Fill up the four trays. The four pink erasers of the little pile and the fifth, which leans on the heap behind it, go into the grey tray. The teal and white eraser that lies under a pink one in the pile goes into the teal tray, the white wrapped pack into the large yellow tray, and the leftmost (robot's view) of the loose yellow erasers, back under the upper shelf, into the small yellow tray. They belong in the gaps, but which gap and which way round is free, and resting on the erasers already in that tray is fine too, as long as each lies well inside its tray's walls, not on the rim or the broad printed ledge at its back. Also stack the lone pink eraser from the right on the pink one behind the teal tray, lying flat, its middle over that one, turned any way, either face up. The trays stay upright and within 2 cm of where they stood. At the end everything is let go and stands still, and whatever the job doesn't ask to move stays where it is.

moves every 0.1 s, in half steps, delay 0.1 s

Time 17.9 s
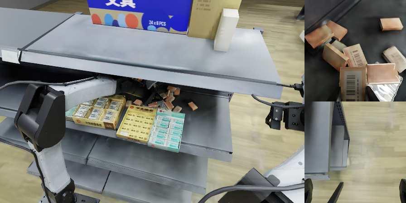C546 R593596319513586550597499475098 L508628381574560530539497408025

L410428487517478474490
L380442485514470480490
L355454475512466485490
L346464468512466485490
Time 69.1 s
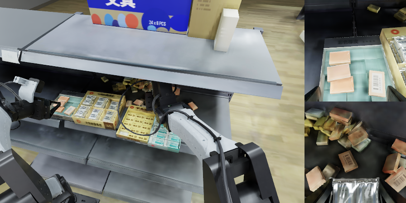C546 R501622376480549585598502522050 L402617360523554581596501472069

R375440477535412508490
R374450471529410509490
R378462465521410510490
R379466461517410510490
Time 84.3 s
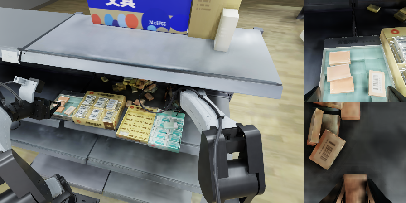C546 R527636373508582557598502482025 L402617360523554581596501472069

R503500492
R503498492
R503498492
R503500492
R503500494
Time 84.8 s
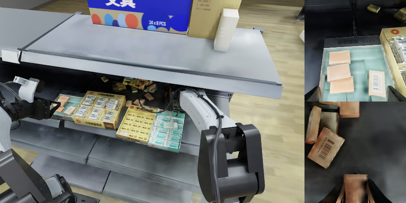C546 R527636373509582556598502482025 L402617360523554581596501472069

R504500496
R504500496
R504500496
R504500496
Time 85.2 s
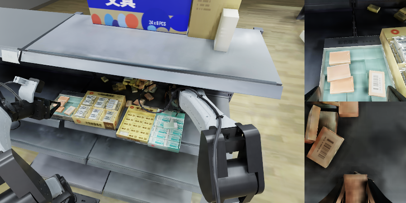C546 R527636373510582556598501481025 L402617360523554581596501472069

R504500496
R504500496
R504500496
R504500496
R502500498
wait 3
R500500500500500500514
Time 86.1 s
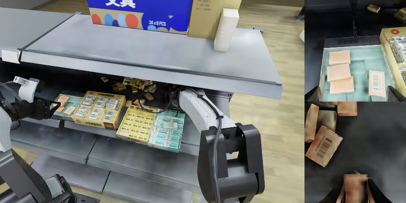C546 R527636372510583555598500481025 L402617360523554581596501472069

R500500500500500500511
R500498500500500500508
R499496506
R497494508
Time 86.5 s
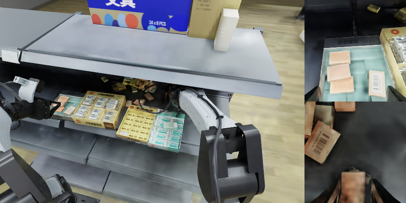C546 R528637371511584554598499481036 L402617360523554581596501472069

R497494508
R499460512526500495500 L553490523508496497500
R502426516545500489500 L606480547516492496500
R515406504557500488500 L651478554521494494500
R524398497559502488500 L642472553523488491500
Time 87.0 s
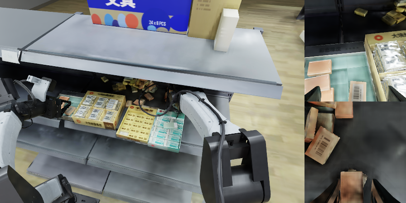C546 R528633371513578562598499480036 L416617363528552581594501467069

R541424467549500491500 L629474559521484488500
R550452438539498492500 L629476563519482488500
R566486398523496493500 L637470562519486488478
R575500375512496495500 L643468559519488488478
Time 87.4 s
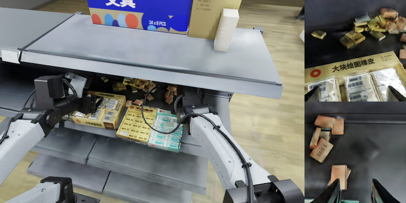C546 R535623361517561577598500479036 L446616369537545581591501458065

R571502376506494497500 L644480553511490491488
R564504381502490498500 L650482548506494495500
R550506400498490498515 L650496544494496503500
R539510415496488500515 L651516536483498510500
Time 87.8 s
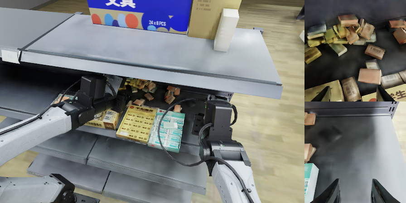C546 R551619340523554581596500473039 L475619373542548577587500452048

R532506438498492500528 L644532531475500515500
R531502450500498500520 L639548523468504522500
R511508475498494500511 L615554518466504524500
R495512492496490502500 L598556514469504527500
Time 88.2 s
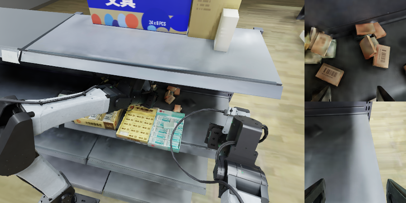C546 R560616328528550582595499468069 L503624378544560567584500445048

R488518503496488502500 L566552511475500529500
R488520505496490502500 L546548513481500528500
R489518507496490502500 L517536508486496522500
R491512507496492502500 L498524504494496515500
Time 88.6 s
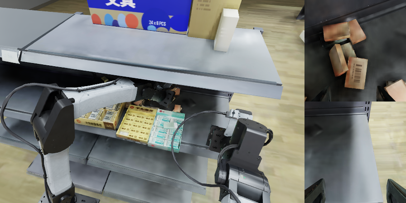C546 R560616327526550582595499470069 L516630381539572557581502442048

R493508507498494502500 L490514499497494510500
R496506504 L492508501499496508500
L496504502501496506500
L498502504502496504500
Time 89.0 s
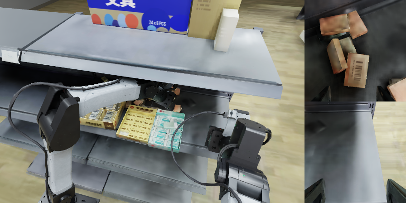C546 R559618328523552582596500473069 L516632380536576555581504442048

L501502506
L500504504
L502504504
hold
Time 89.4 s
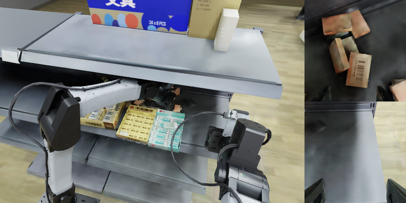C546 R558618328523552582596500473069 L515633380534576556582506443048

hold
hold
L502496502
hold
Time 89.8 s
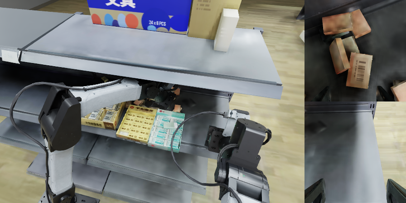C546 R559618328523551583596500473069 L515633381533576556582506443048

L500504502496500502500
L498512500493500509500
L496520500489500513500
L489528495488498515500
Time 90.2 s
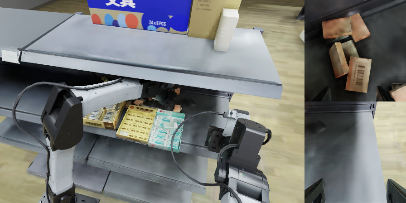C546 R559618328523551583596500473069 L516632382533576556582506443048

L485528494488498515500
L487524495491500511500
L494516501495500507500
L501512506498500502500
